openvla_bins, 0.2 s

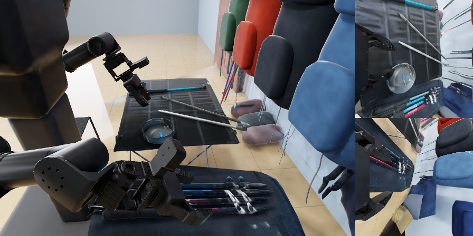R 67 200 541, 77 29 56, 36 53 -77, 94. L -146 -77 1028, 53 73 44, -4 54 -84, 61. Camera 627, 0 -83 -56

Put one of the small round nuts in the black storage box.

128 128 128 128 128 128 255 138 140 117 128 115 138 137
